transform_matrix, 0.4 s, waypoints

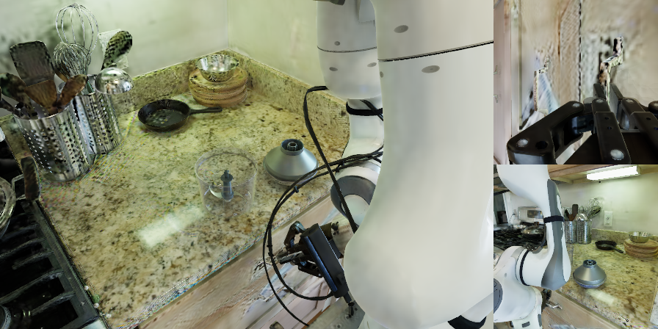R 289 -59 -102, 59 37 -72, 77 3 64, 11. Camera -53 316 580, 62 -48 -63, -61 -79 0
matrix: -0.259 0.768 0.586 0.289 0.929 0.033 0.368 -0.059 0.263 0.640 -0.722 -0.102; gripper: 0.011

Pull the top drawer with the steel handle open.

matrix: -0.238 0.830 0.503 0.223 0.928 0.042 0.371 -0.064 0.287 0.555 -0.780 -0.101; gripper: 0.000
